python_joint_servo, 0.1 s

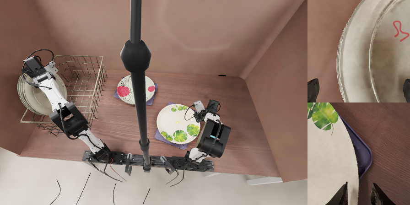R joints -20 87 41 -15 -17 -49, 333 -323 61, 54 9 -83, 46 -87 20, 21. L joints 44 101 101 -29 -15 83, 336 662 341, 40 79 -47, -22 -41 -89, 89. Camera -180 -30 964, 54 2 -84, 8 -100 2
right.servo_j([-0.358, 1.512, 0.717, -0.254, -0.296, -0.847])
right.gripper.move(0.021)
left.servo_j([0.770, 1.766, 1.770, -0.500, -0.263, 1.446])
left.gripper.move(0.089)

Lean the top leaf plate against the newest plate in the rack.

right.servo_j([-0.357, 1.545, 0.684, -0.206, -0.294, -0.846])
right.gripper.move(0.020)
left.servo_j([0.731, 1.575, 1.586, -0.503, -0.249, 1.451])
left.gripper.move(0.090)
